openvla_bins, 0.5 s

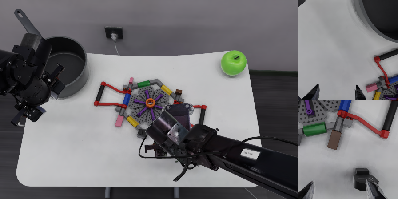R 78 115 765, 1 7 100, 100 -8 0, 57. L -257 10 739, -3 27 96, 57 -79 24, 36. Camera 841, 2 -42 -91

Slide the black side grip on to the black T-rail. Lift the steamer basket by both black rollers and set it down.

158 163 133 149 124 136 168 144 113 144 124 137 180 108
